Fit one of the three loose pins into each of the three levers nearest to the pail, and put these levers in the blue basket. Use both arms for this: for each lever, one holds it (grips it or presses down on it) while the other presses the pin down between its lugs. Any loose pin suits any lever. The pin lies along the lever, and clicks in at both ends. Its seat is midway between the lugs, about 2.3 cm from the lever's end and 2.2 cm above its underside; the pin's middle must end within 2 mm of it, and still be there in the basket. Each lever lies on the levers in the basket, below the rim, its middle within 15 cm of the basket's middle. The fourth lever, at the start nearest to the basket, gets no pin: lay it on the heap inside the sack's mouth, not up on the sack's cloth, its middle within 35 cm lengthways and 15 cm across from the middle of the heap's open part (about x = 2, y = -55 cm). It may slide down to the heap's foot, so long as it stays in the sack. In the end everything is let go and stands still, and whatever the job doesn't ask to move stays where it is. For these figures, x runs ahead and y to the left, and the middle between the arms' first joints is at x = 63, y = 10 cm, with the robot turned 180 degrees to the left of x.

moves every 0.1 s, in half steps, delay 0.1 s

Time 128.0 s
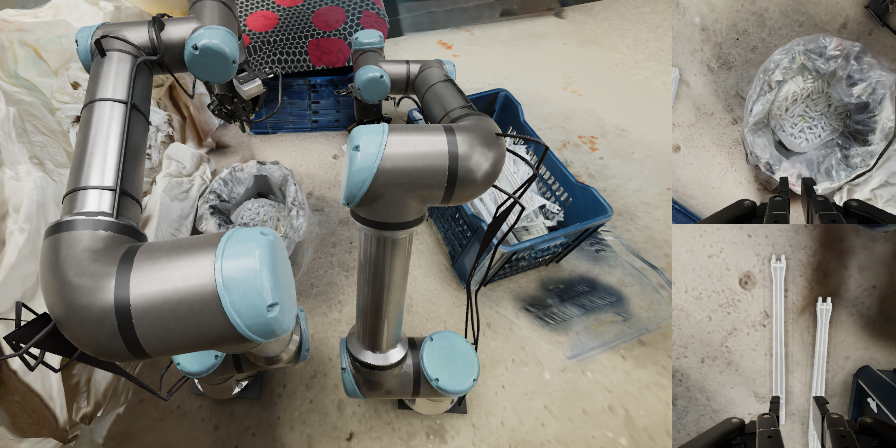C559 R524713443508598482592499540030 L450654409498600502421500439014

R478532502
R488516500
R492508499
R494504499
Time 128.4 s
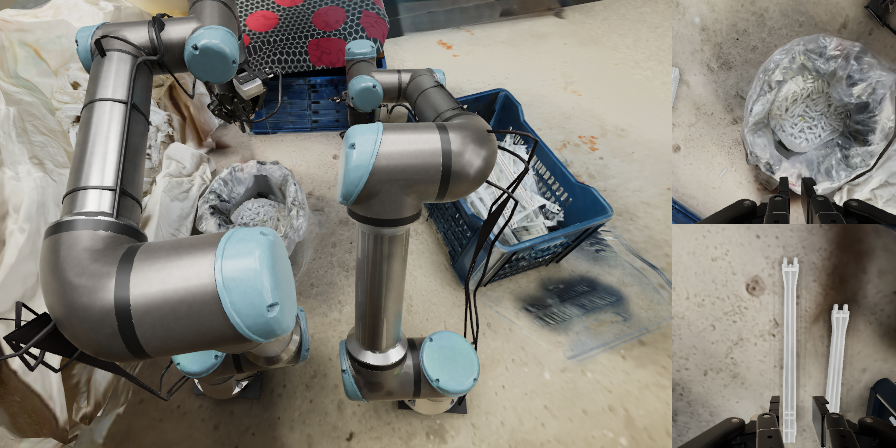C559 R522716443508598482592499540030 L450654409498600502421500439014

R496502499
hold
hold
hold
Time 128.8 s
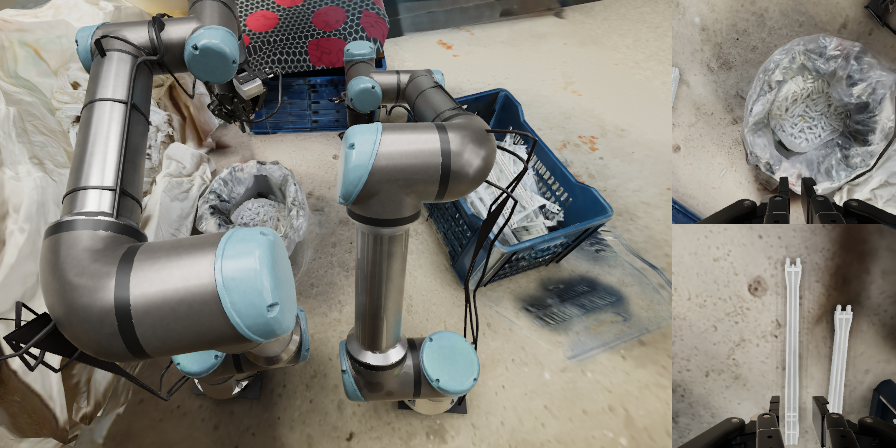C559 R522717443508598482592499540030 L450654409498600502421500439014

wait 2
R489532528
R467596579
R456630603
R462616592
R471584564
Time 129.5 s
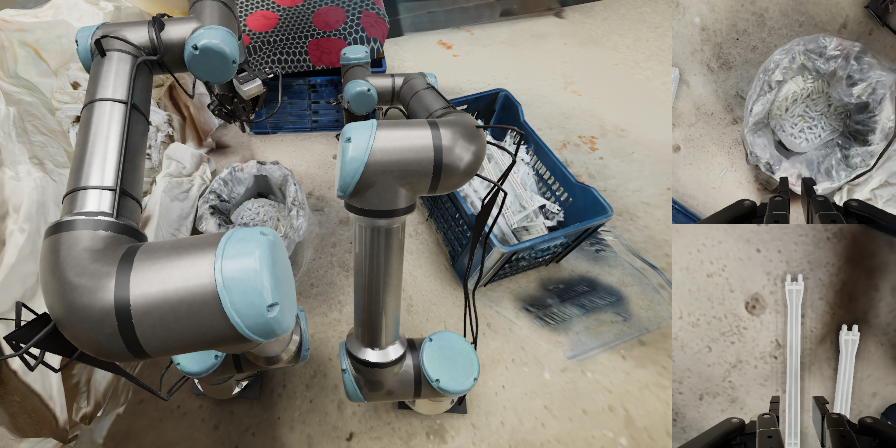C559 R519725449508598482592500540030 L450654409498600502421500439014

R484550537
R491524520
R496510511
R497504507
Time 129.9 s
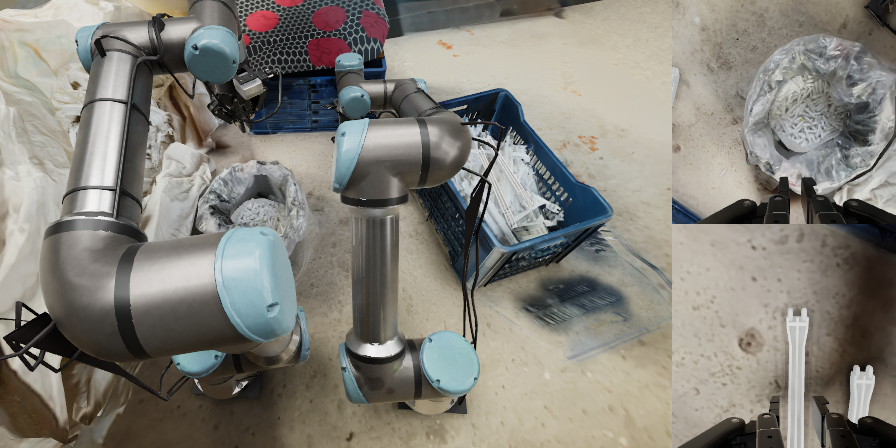C559 R516733455508598482592500540030 L450654409498600502421500439014

hold
hold
hold
hold
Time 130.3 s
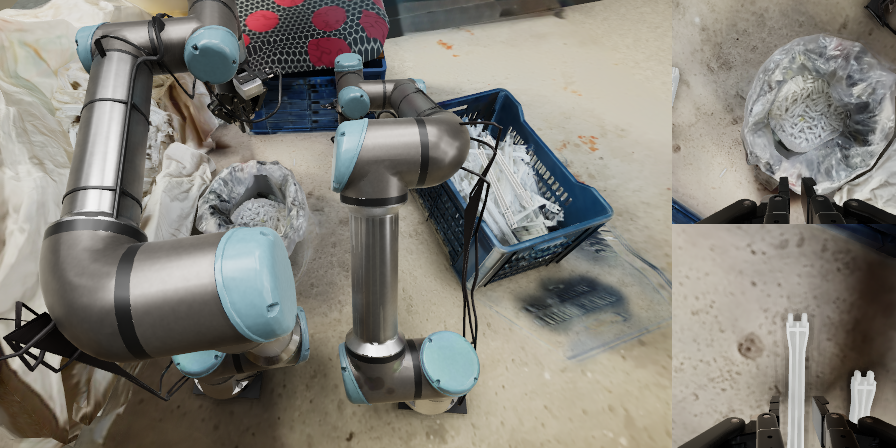C559 R516734456508598482592499540030 L450654409498600502421500439014

hold
R502510498
R502522498
R502524498
R502528498
R502528498
R502520498
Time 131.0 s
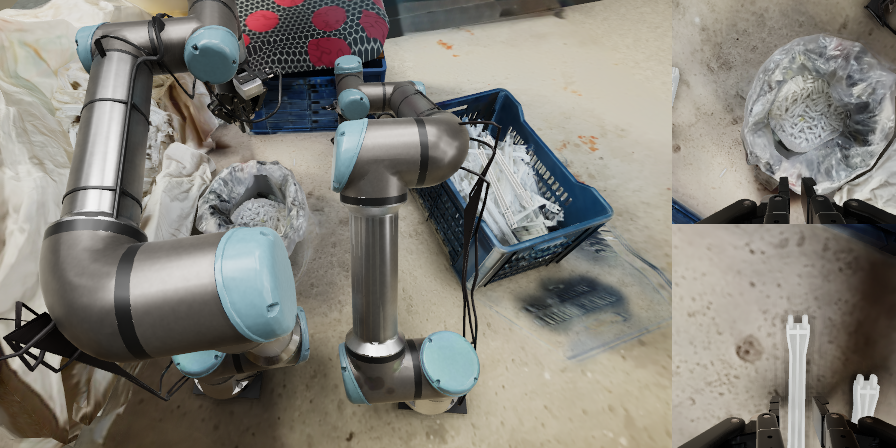C559 R516736456508598483592499540030 L450654409498600502421500439014

R502516498
R502510498498500500470
R502506498498500500470
R502504498498500500470
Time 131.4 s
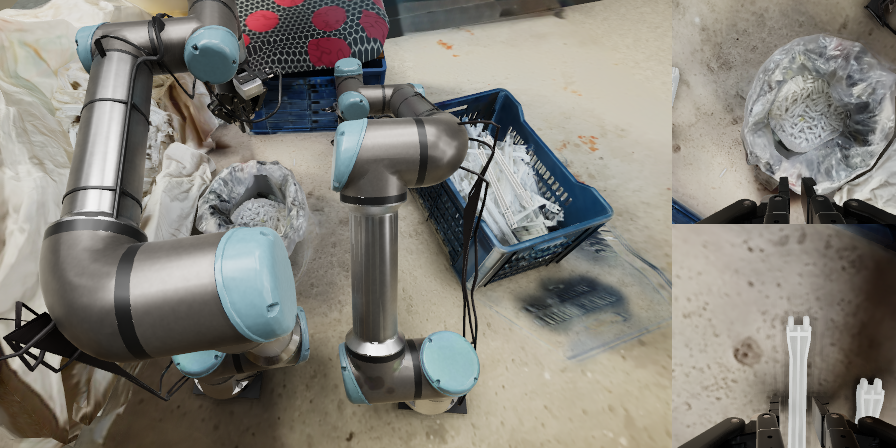C559 R516737456508598483592499540030 L450654409498600502421500439014

R502504498
R502502500498500500480
R502502500500500500485
R502502500500500500485
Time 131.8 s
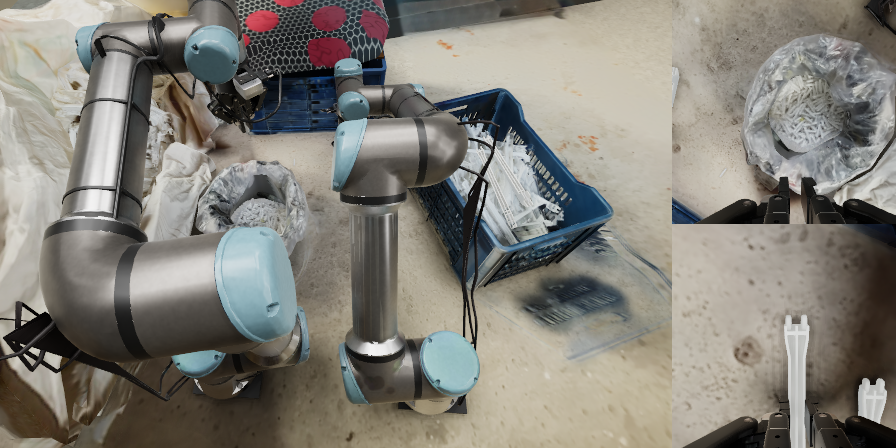C559 R516738456508598482592500540015 L450654409498600502421500439014

R502502500500500500485
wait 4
R500492500
R500484500
R499464492
R497444484
R494420465502516500490
R490404443502532500490
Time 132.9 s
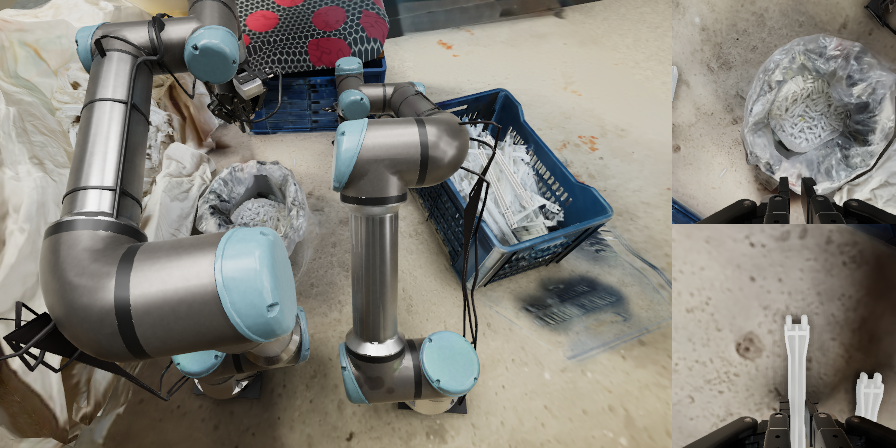C559 R516735455508598481592500540015 L450654409498600502421500439014

R486396421502548500490
R484390409502558500490
R483386404500562500490
R484386401500564500490
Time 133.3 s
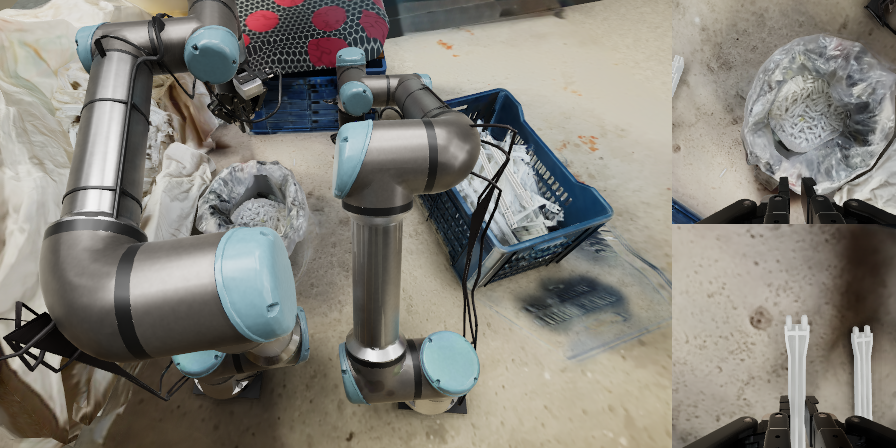C559 R515723447505598481597500524015 L450654409498600502421500439014

R482386402500566500490
R482386400502566500490
R486412423502552500490
R490438447502536500490
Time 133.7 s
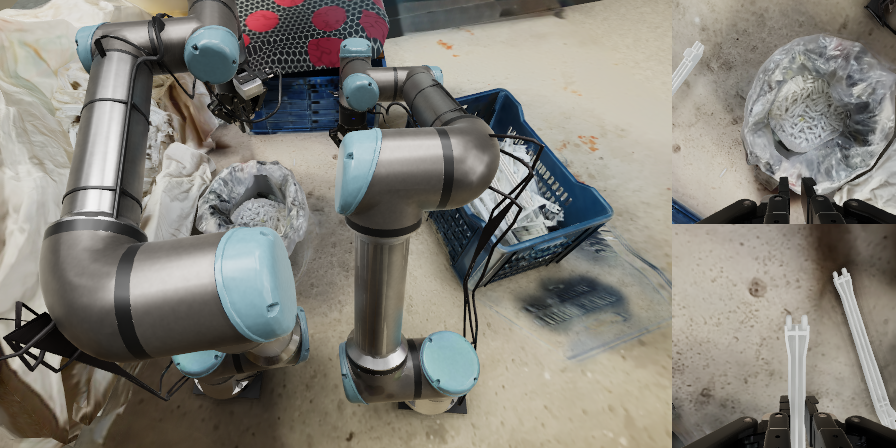C559 R513710436500598480600499497015 L450654409498600502421500439014

R494464469500520500490
R497480484500510500490
R499490492
R499494496
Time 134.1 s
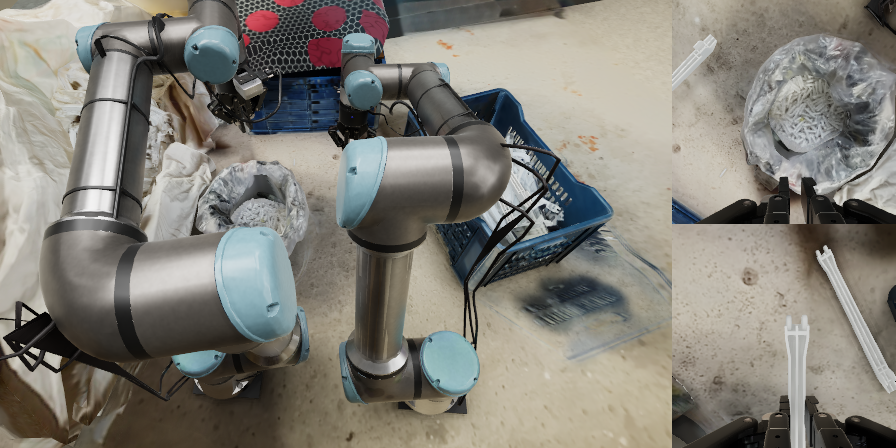C559 R512705431498598481599499486015 L450654409498600502421500439014

hold
hold
hold
hold
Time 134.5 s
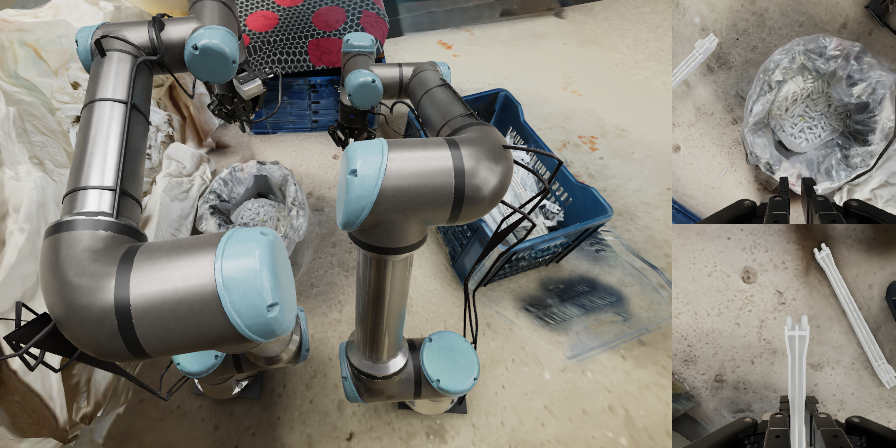C559 R512704430498598481599499485015 L450654409498600502421500439014

hold
hold
hold
hold
hold
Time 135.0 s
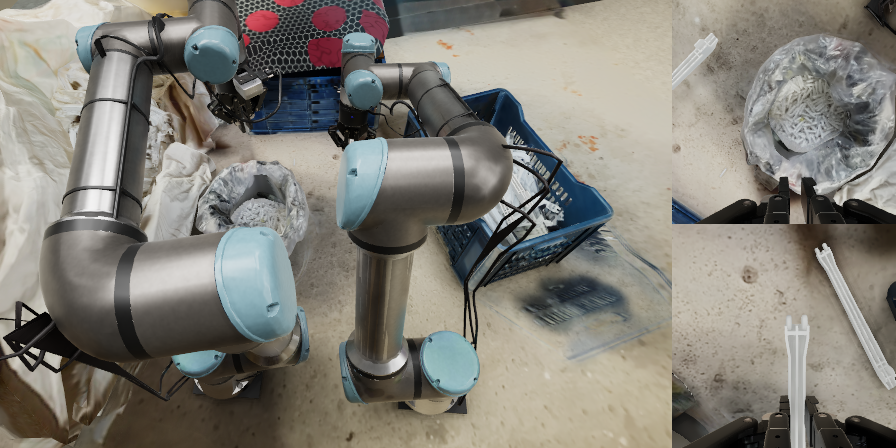C559 R512704430498598481599499485015 L450654409498600502421500439014

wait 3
R503502495500504500490
R518508485502516500490
R537520467502532498490
R559534443504552497490
R579548417504572497490
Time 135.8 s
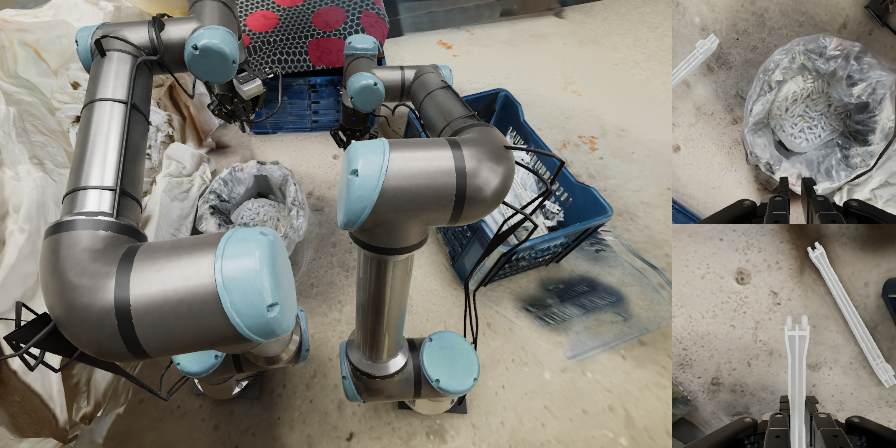C559 R514705429497598482598499480015 L450654409498600502421500439014

R592562390506590497490
R599574362506606497490
R599584338504616497490
R594594319504624499490
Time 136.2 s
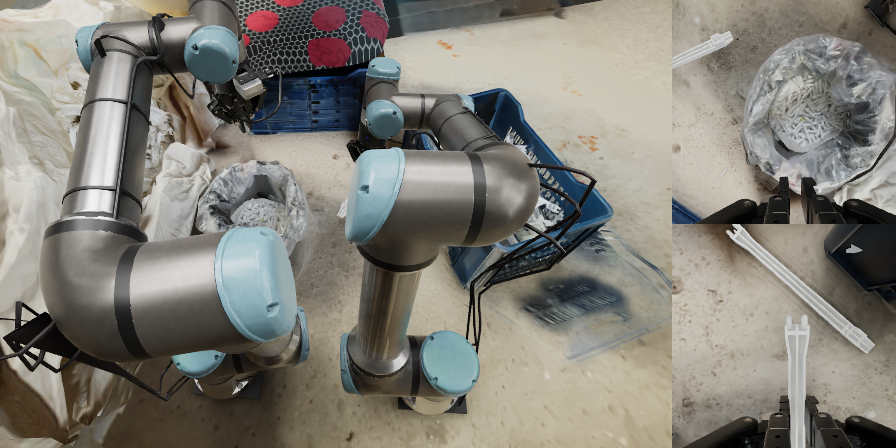C559 R524712417493599485585498447015 L450654409498600502421500439014

R581598305502628500490
R566600299502628502490
R548598300502622502490
R529594312501614504490
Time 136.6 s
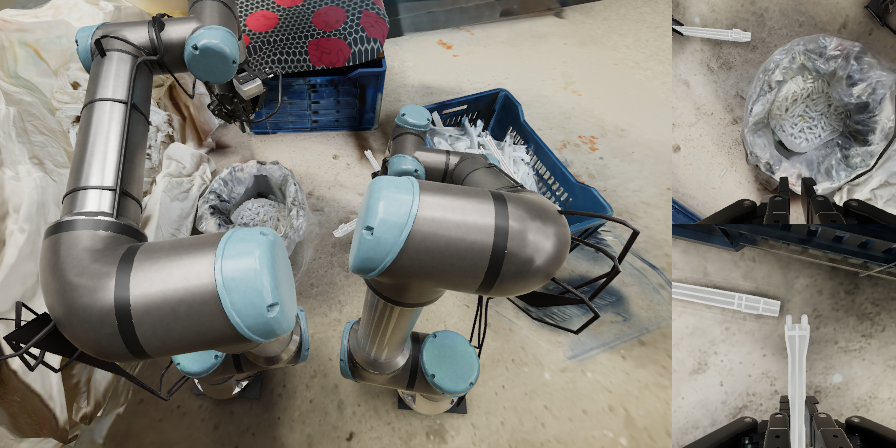C559 R535723395487599492547499412015 L450654409498600502421500439014

R517584332501600504490
R505570359501582504490
R500552396501560504490
R498534431500538502490
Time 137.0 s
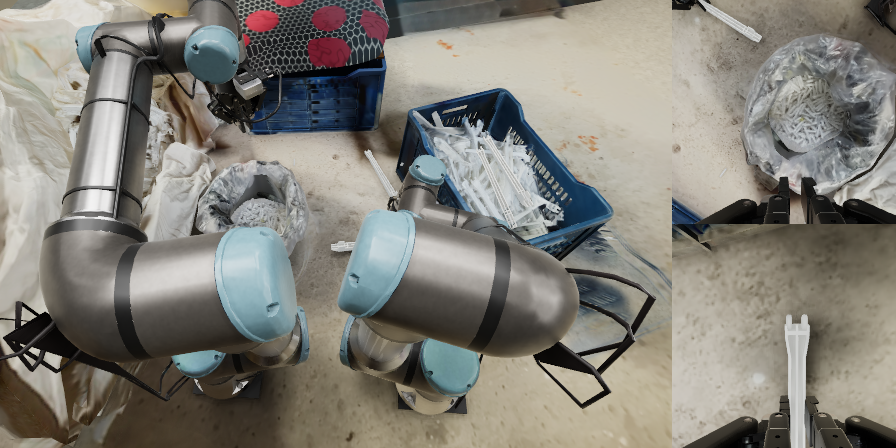C559 R538733375484599499506500400015 L450654409498600502421500439014

R497520460500522502490
R496510478500512502490
R498506488500506500490
R497504492
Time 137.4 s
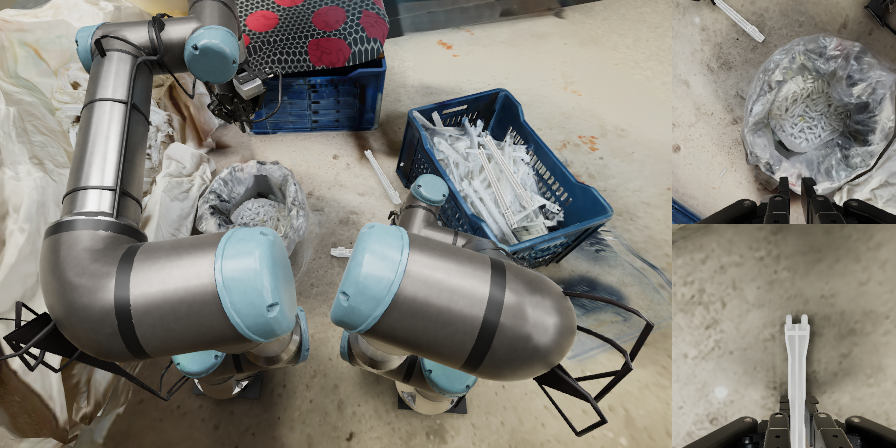C559 R538736369484599501494500400015 L450654409498600502421500439014

R497502496
hold
hold
hold
